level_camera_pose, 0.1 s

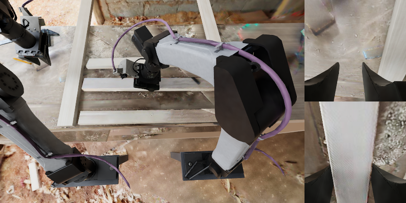R 3 535 265, -29 96 0, -2 -1 100, 53. L -439 484 340, -10 97 20, 99 9 4, 38. Camera 566, 2 94 33, 100 -2 0
R501634316471596500498499600053 L390621335490597520599509504038

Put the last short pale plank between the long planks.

R499634316469595500497499600013
